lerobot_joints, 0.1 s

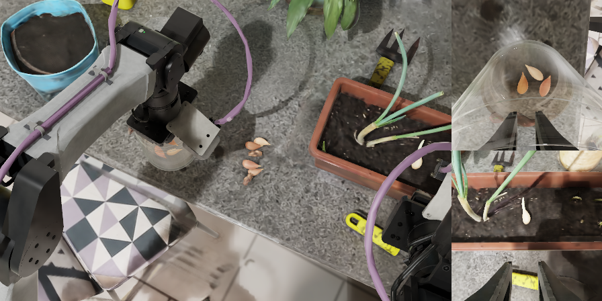R joints -18 47 42 -39 0 0, 253 -309 208, 69 -22 -69, -30 -95 0, 20. L joints -24 121 97 -67 0 93, 368 69 86, -1 1 -100, -90 44 1, 13. Camera 78 -56 854, 32 3 -95, 10 -99 0
{"right_j1.pos": -17.9, "right_j2.pos": 47.3, "right_j3.pos": 42.0, "right_j4.pos": -38.5, "right_j5.pos": -0.3, "right_j6.pos": 0.2, "right_grip.pos": 23, "left_j1.pos": -23.7, "left_j2.pos": 121.1, "left_j3.pos": 97.1, "left_j4.pos": -66.7, "left_j5.pos": -0.4, "left_j6.pos": 92.7, "left_grip.pos": 15}

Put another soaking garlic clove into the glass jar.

{"right_j1.pos": -17.9, "right_j2.pos": 47.3, "right_j3.pos": 42.0, "right_j4.pos": -38.5, "right_j5.pos": -0.3, "right_j6.pos": 0.2, "right_grip.pos": 23, "left_j1.pos": -23.9, "left_j2.pos": 119.6, "left_j3.pos": 106.0, "left_j4.pos": -76.4, "left_j5.pos": -0.5, "left_j6.pos": 92.3, "left_grip.pos": 14}
